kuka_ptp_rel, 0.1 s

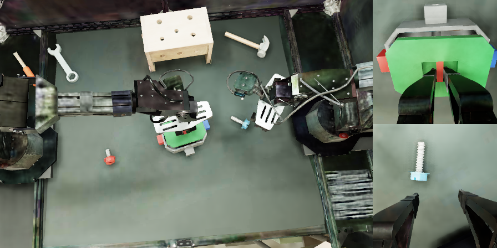R joints -8 -24 55 -4 49 24, 39 -248 79, 8 16 -98, 87 -49 -1, 48. L joints 1 32 -15 -1 73 -101, 9 -27 72, 0 0 -100, 21 -98 0, 8. Camera -172 -24 810, 26 -2 -97, -9 -100 -1

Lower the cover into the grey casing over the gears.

R: GRIP(48.8)
L: PTP_REL {A1 0.00, A2 0.02, A3 0.36, A4 -0.17, A5 -0.36, A6 -0.09}
L: GRIP(0.0)
